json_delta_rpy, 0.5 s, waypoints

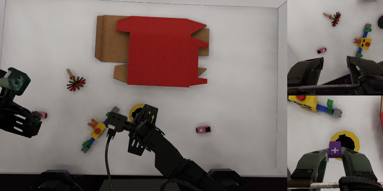R 249 6 133, 10 18 -98, 93 -37 3, 23. L 290 303 261, 6 -4 -100, -43 -90 1, 52. Camera 298 -4 854, 7 -1 -100, -1 -100 1

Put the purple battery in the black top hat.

{"right": {"position": {"x": 23.7, "y": -12.1, "z": -4.1}, "rotation": {"roll": -10.5, "pitch": 6.0, "yaw": 1.8}, "grip": 0.00}, "left": {"position": {"x": 2.9, "y": 0.7, "z": 0.0}, "rotation": {"roll": 0.3, "pitch": -0.3, "yaw": 0.1}}}
